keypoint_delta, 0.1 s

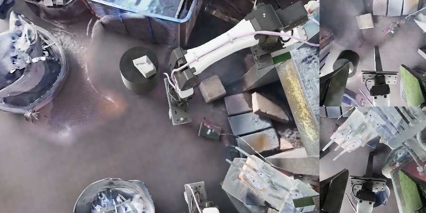R 432 842 -172, 39 91 13, 26 3 -96, 87. L 327 844 346, 40 91 8, 22 -2 -97, 87. Camera 1571, 0 98 19, 100 0 0

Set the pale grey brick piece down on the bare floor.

R487504521489501502502500506 L489514509501500504484504499
